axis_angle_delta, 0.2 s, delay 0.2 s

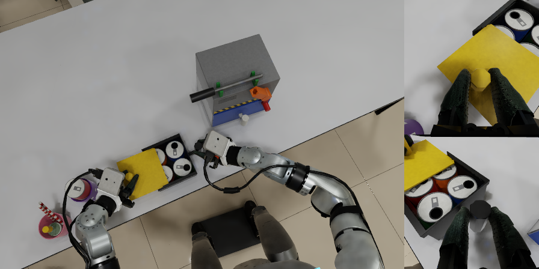R 373 22 73, 56 66 -50, 77 -64 0, 22. L 358 224 74, 58 -49 -65, -65 -76 -1, 20. Camera 175 81 869, 28 -10 -96, -33 -94 0

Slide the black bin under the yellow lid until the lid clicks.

right position: 0.0 0.0 0.0; gripper: 0.0
left position: 0.4 -4.4 0.0; rotation: -0.81 0.02 0.59 0.7; gripper: 0.0
